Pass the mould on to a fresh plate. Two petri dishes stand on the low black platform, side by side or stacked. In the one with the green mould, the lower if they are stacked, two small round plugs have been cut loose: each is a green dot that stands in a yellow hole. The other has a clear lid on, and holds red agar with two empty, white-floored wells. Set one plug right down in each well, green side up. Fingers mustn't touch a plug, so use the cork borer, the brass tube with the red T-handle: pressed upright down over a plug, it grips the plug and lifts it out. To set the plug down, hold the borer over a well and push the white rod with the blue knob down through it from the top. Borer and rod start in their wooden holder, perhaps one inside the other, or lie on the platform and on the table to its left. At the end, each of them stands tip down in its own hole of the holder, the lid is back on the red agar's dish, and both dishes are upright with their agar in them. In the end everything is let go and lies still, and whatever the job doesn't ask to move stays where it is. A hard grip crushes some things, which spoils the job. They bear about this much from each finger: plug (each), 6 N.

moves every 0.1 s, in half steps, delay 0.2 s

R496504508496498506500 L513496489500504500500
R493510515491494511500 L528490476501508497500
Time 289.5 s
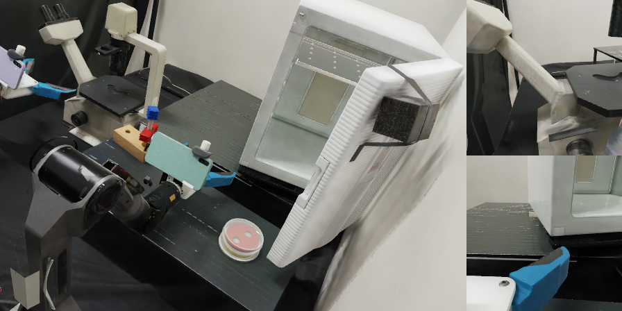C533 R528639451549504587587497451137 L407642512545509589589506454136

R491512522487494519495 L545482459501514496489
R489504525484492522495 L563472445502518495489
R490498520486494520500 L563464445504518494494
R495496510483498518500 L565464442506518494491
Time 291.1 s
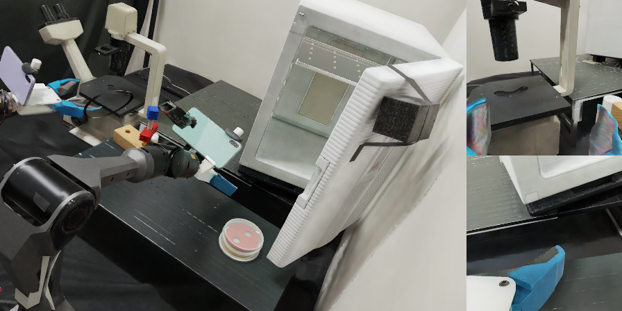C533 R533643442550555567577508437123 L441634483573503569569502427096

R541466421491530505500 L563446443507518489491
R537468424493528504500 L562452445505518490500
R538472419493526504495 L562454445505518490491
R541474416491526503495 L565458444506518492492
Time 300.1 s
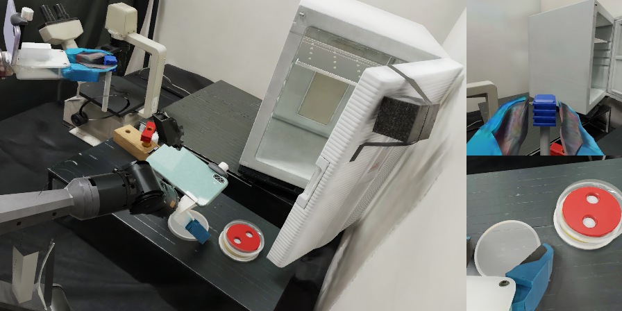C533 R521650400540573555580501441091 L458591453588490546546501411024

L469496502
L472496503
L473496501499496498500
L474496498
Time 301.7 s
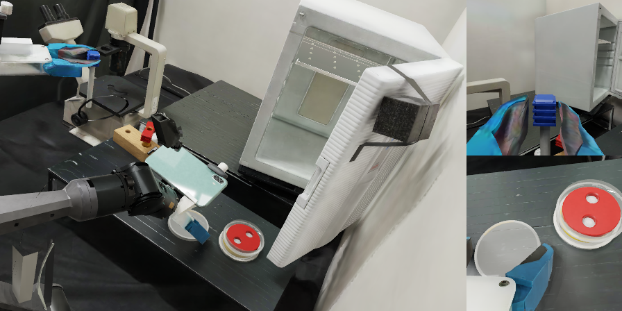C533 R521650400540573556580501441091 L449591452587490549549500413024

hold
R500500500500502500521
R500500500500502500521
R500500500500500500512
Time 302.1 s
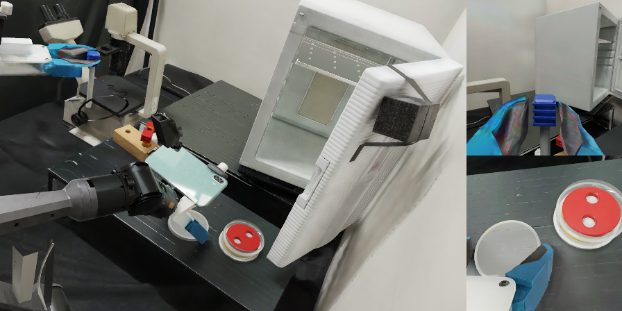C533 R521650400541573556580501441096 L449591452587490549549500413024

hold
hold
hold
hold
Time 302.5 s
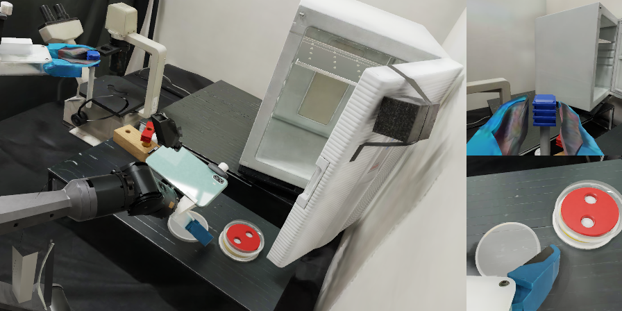C533 R521650400541572556580501440111 L449591452587490549549500413024

R497494499
R497486499
R498468501
R498456501
R501456497498506501500
R502464495497512503500
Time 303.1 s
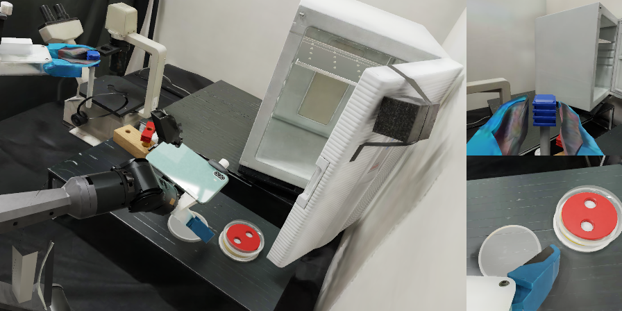C533 R521646400541572556580500441111 L449591452587490549549500413024

R504476494498520505500
R510486492498526505500
R521494493498534505500
R532496489497538503500
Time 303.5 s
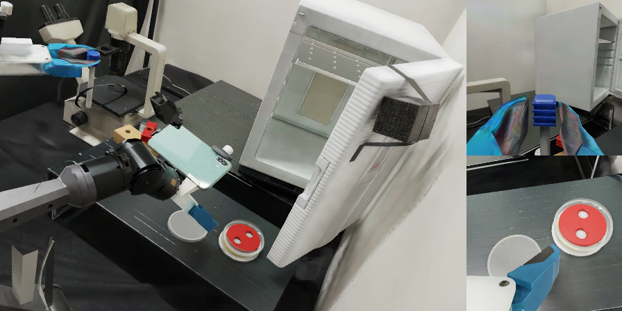C533 R521639401545571554576500436111 L449591452587490549549500413024

R554496486499540503500
R570496482499540503500
R582496480499534503500
R585498477499530503500
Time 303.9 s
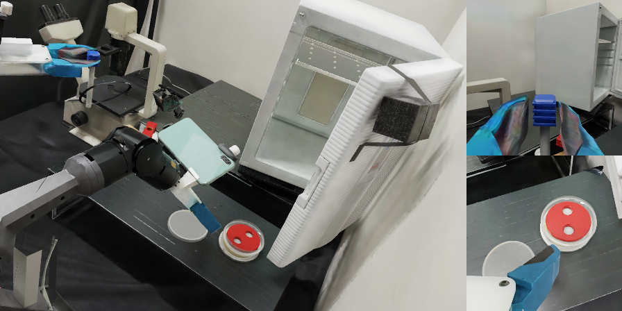C533 R526638400554572544563501422111 L449591452587490549549500413024

R580498479499526503500
R551498489498516501500
R544496493500512500500
R544494491500512500500
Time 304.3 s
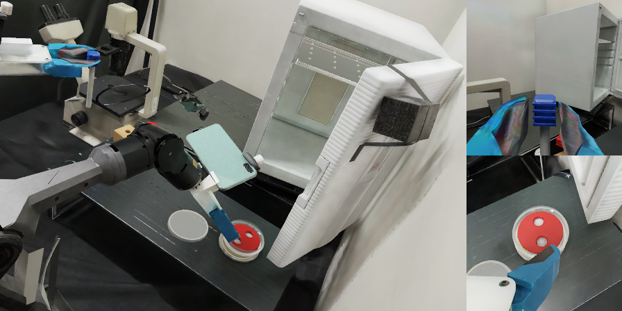C533 R538637397559573535550501413111 L449591452587490549549500413024

R545494491500512500500
R539496495500510500500
R533498497499508498500
R528498497502508499500
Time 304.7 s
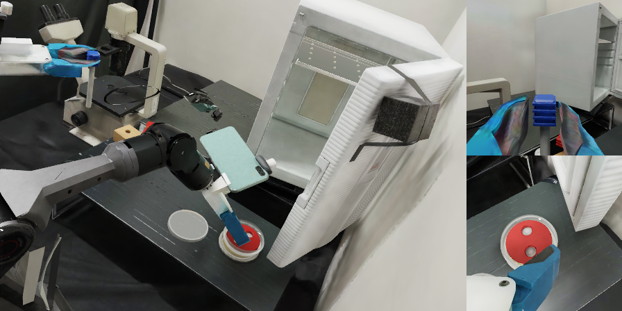C533 R544637396560573531545501411111 L449591452587490549549500413024

R528496497502508499500
R528494497501508497500
R527496497500508500500
R524496496500506500500
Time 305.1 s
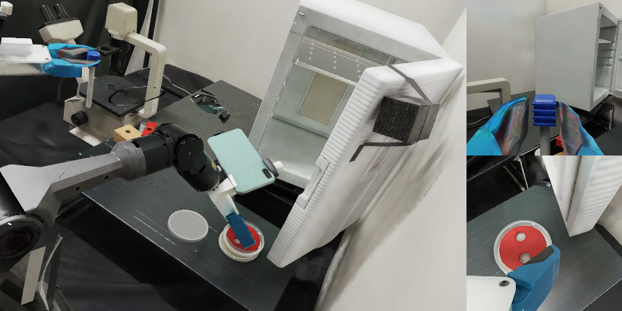C533 R547637395561573529542501409111 L449591452587490549549500413024

R520498495
R511500496
R508502497
R508500499
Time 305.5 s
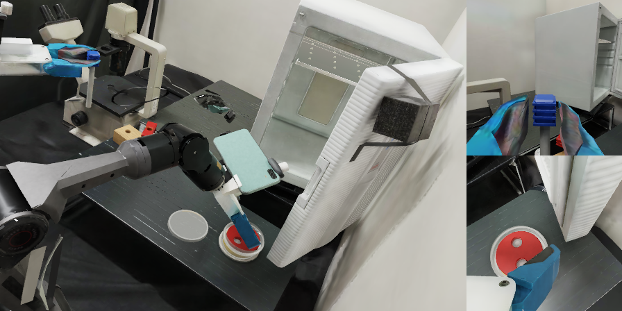C533 R550636395562573528540501408111 L449591452587490549549500413024

R506500500
R506500500
hold
hold
hold
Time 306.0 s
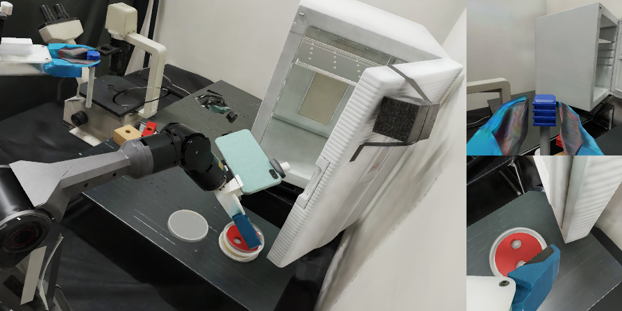C533 R551636395562573528540501408111 L449591452587490549549500413024

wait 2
R502508499
R504514499
R506528498
R508542497499498498500
R508544497
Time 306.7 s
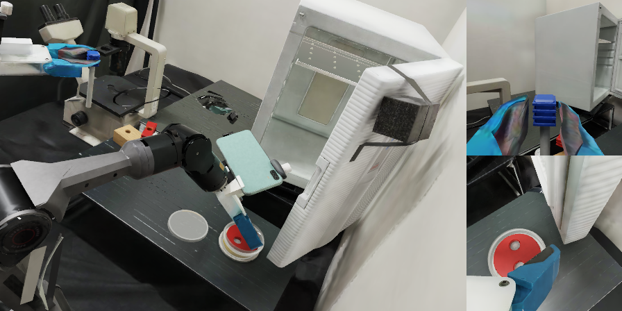C533 R552637395562573528539501408111 L449591452587490549549500413024

R506538498
R504520499
R502510499
R501506497500500500495
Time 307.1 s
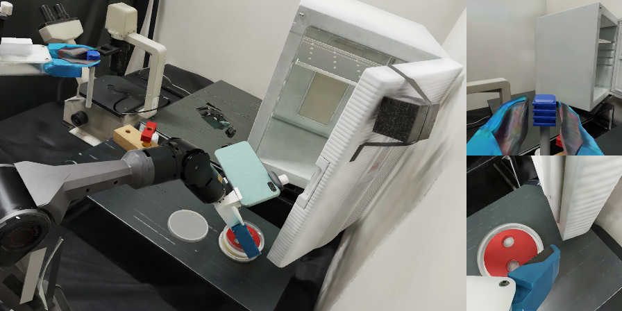C533 R552643395562573528540501408111 L449591452587490549549500413024

R501504497498500501495
R499506498498498501492
R498504501500498500492
R500504500500500500492
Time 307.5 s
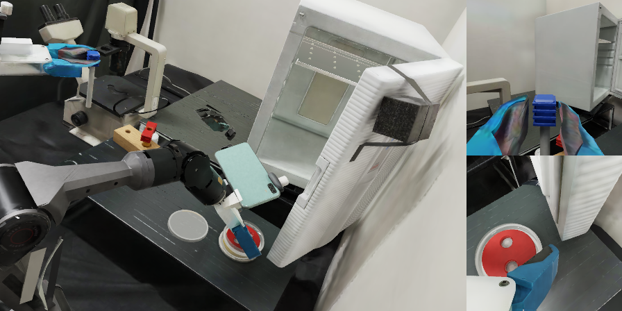C533 R553643394563573528540501408106 L449591452587490549549500413024

R498502501500500500492
R498500501500500500492
R498500501500500500492
R498500501500500500492
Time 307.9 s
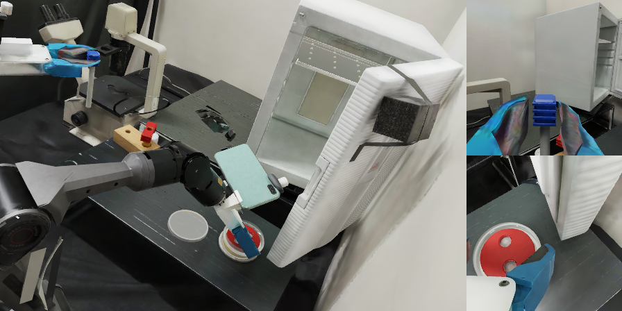C533 R553644394563573528540501408094 L449591452587490549549500413024

R498500501500500500492
R498500501500500500495
R500500500500500500495
R500492500500500500506
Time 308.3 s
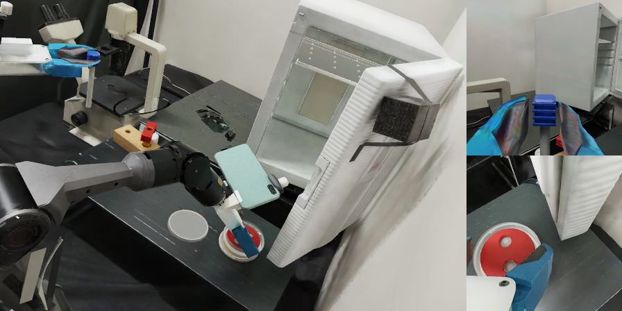C533 R553644394563573528540501408090 L449591452587490549549500413024

R500486500
R500472500
R500458500
R492454507500496500500
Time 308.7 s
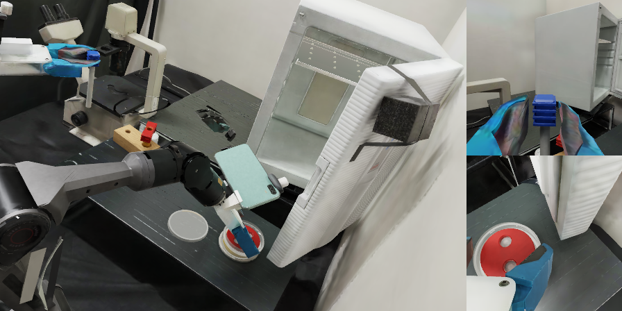C533 R553644394562573527540501408090 L449591452587490549549500413024

R483460512500492500500
R455474524500480500500
R434484535500470500500
R441486531502474499500
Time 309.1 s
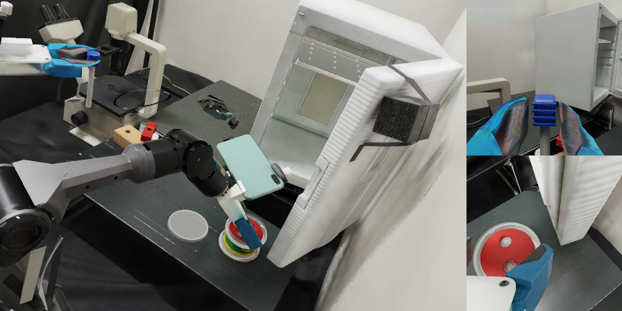C533 R552638395562573528541500409090 L449591452587490549549500413024

R435492533502472499500
R428496535500470500500
R433496533500472500500
R430494537502470499500
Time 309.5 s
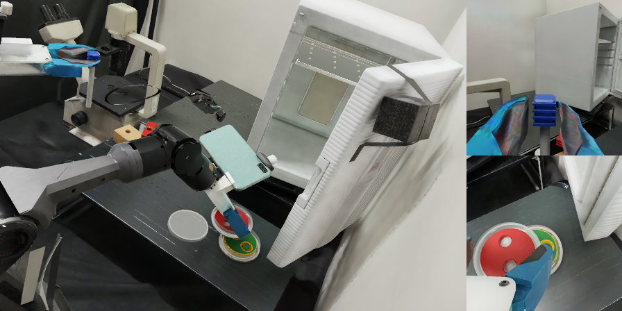C533 R542637400557573537554501416090 L449591452587490549549500413024

R424496537502466499500
R431496532502470499500
R428494537502468499500
R422492539502466499500
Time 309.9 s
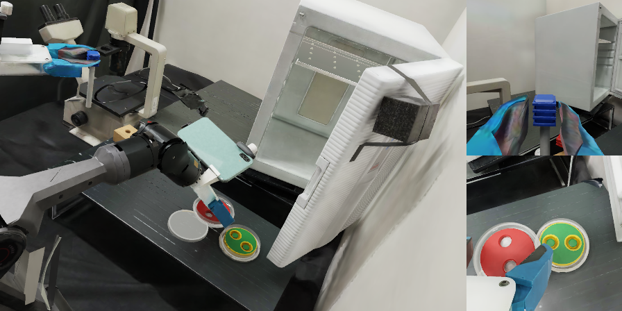C533 R531638405550573546568500426090 L449591452587490549549500413024

R433492533502470499500
R428494535502470499500
R422496537500468500500
R431496532500470500500
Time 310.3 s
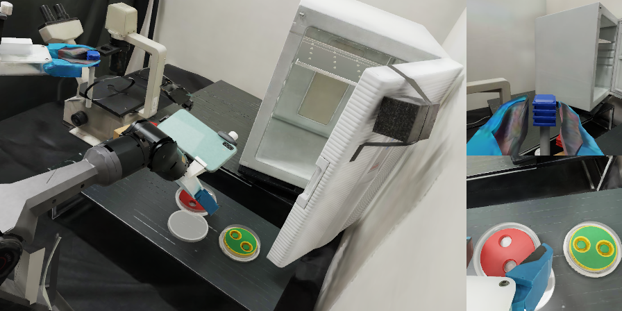C533 R521638411542573554579500439090 L449591452587490549549500413024

R429496533502470499500
R421496535503466501500
R431494532503470501500
R428492535502468499500
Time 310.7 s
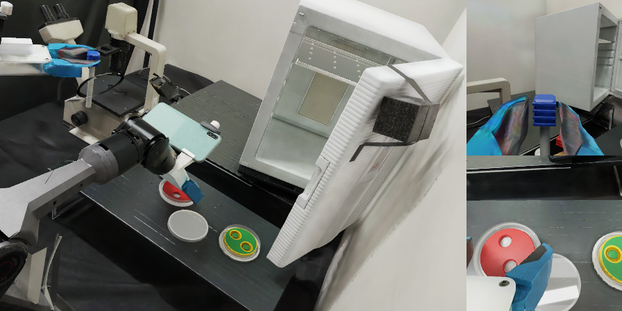C533 R510639416532574560588500452090 L449591452587490549549500413024

R422494537502468499500
R431494534502472499500
R439500531503474501500
R447504531503476501500
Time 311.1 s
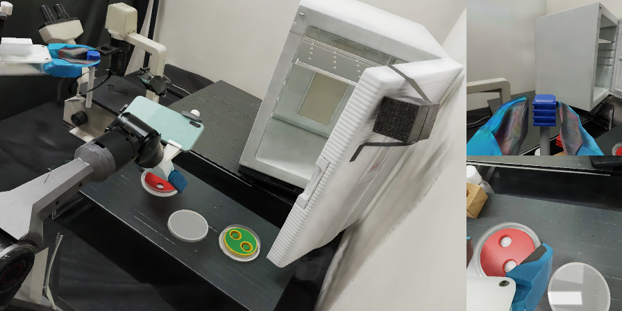C533 R498639421522573564595500468090 L449591452587490549549500413024

R457504527503480501500
R469512521503486501500
R482518517503492501500
R487520513504494501500
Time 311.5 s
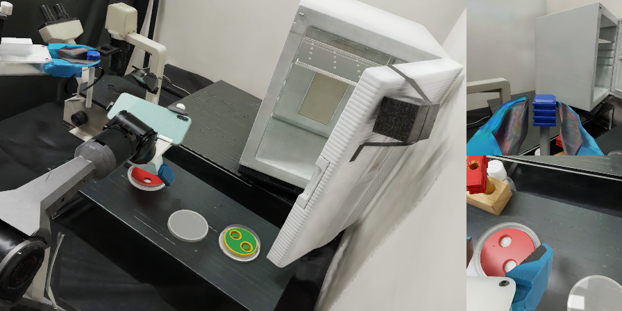C533 R491641424513574566598500480090 L449591452587490549549500413024

R491518511
R493512511
R495508510
R497506510
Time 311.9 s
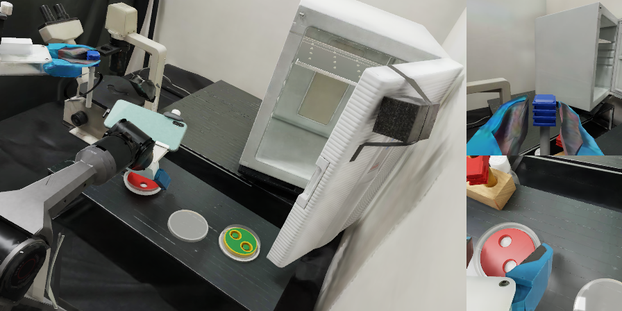C533 R489646425511574566598501482090 L449591452587490549549500413024

R497506510
R497502510
R497498510
R496494508
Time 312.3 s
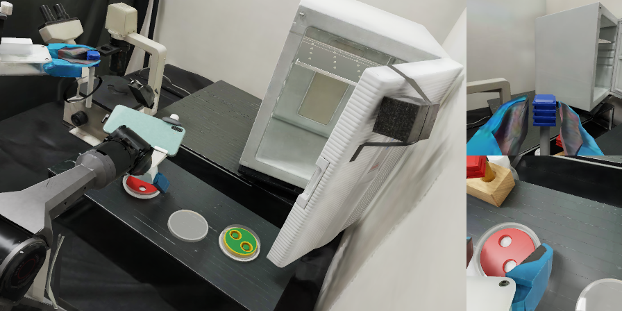C533 R489648425511574567598501483090 L449591452587490549549500413024

R496494506
R496494506
R496494506
R496494506
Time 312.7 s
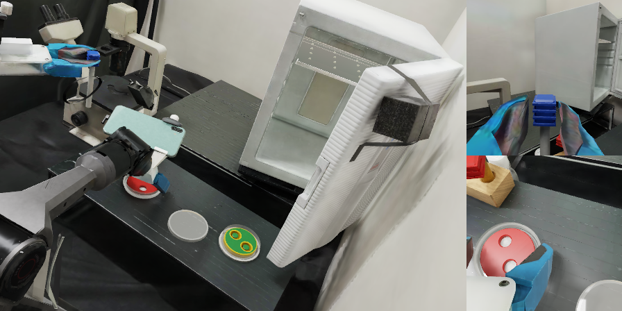C533 R489648426511573567598501483090 L449591452587490549549500413024

R498496505
R499496504
hold
hold
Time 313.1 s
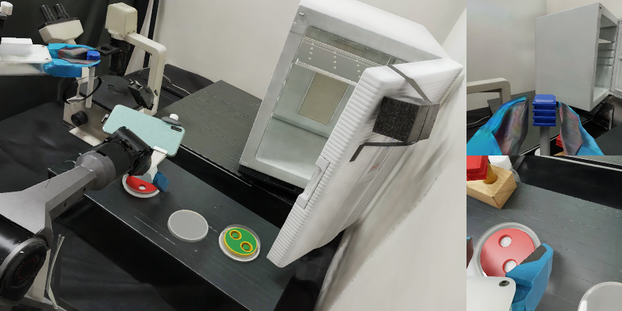C533 R489648426511573568599501483090 L449591452587490549549500413024

hold
R500498500499500498523
R500498500499500498523
R502500499500502500513
R504500499
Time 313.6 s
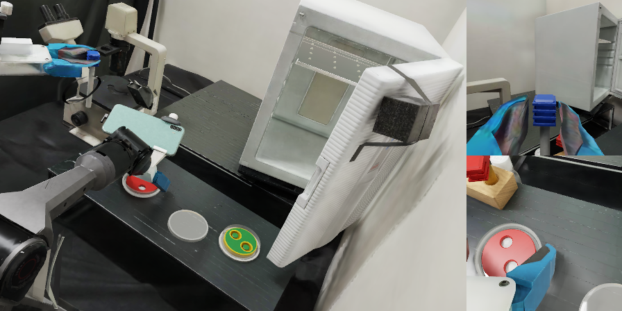C533 R488648426511573568599501484105 L449591452587490549549500413024

R504500499
hold
hold
R501492497
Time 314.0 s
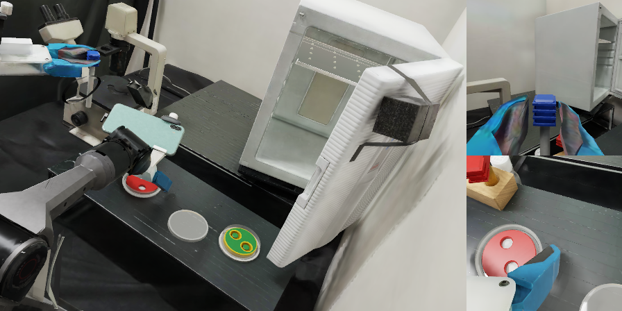C533 R489648427511572568599501483112 L449591452587490549549500413024

R499484498
R499470498
R496460495
R491456505500496500495
